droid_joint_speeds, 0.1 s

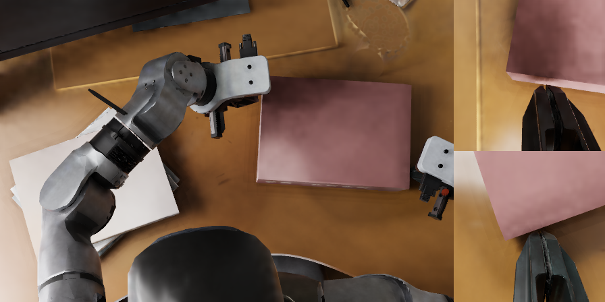R joints 29 -71 -7 8 31 -9 59, 148 -293 31, 31 51 -80, 83 -55 -3, 0. L joints -67 14 -53 26 -11 37 -57, 291 -89 45, -5 -63 -78, -100 7 1, 0. Camera 77 -14 965, 16 -3 -99, -17 -99 0

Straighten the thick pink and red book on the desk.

[0.09, -0.06, -0.06, 0.20, 0.01, -0.05, 0.07, 1.00, 0.06, 0.25, 0.01, -0.19, 0.01, 0.16, 0.00, 1.00]
